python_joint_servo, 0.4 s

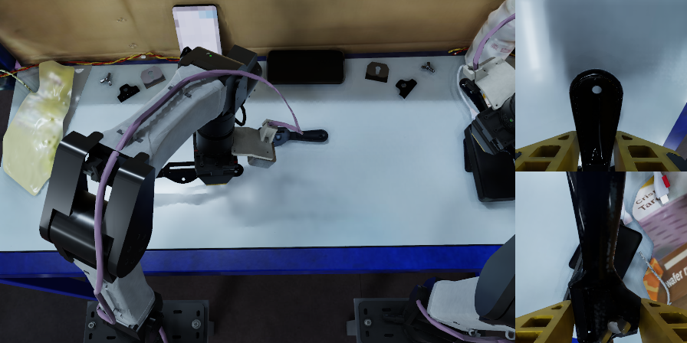R joints -21 88 71 -60 4 -50, 290 -357 133, 18 -16 -97, 45 -87 22, 41. L joints -26 107 77 -73 -1 58, 255 110 65, -20 12 -97, -98 -11 18, 22. Camera -17 8 838, 33 3 -94, -1 -100 -4
right.servo_j([-0.370, 1.535, 1.242, -1.047, 0.074, -0.870])
right.gripper.move(0.041)
left.servo_j([-0.457, 1.860, 1.336, -1.280, -0.023, 1.010])
left.gripper.move(0.022)

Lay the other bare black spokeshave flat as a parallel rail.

right.gripper.move(0.000)
left.servo_j([-0.848, 1.898, 1.423, -1.153, 0.012, 0.688])
left.gripper.move(0.000)
